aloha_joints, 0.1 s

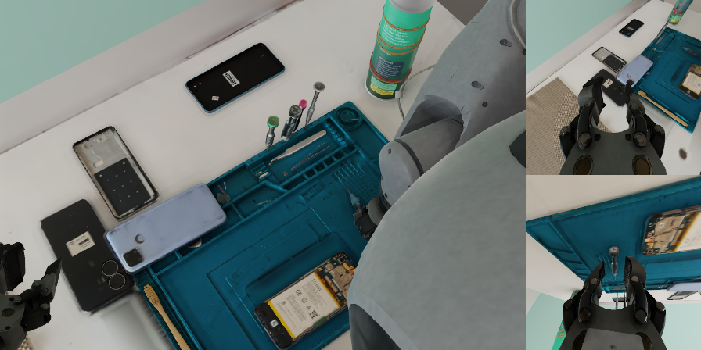R joints 5 -63 -43 -123 -76 -48 45, 227 -110 40, 12 -2 -99, 18 98 0, 33. L joints -1 -9 40 -96 32 -21 28, 399 302 159, 57 -70 -42, -77 -63 1, 34. Camera 29 236 858, 39 -28 -88, -58 -82 0
[-0.013, -0.163, 0.692, -1.676, 0.567, -0.368, 0.496, 0.28, 0.088, -1.098, -0.756, -2.151, -1.327, -0.837, 0.783, 0.28]

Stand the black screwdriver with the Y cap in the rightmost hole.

[-0.013, -0.163, 0.692, -1.676, 0.567, -0.368, 0.496, 0.28, 0.132, -1.164, -0.828, -2.138, -1.312, -0.755, 0.758, 0.28]
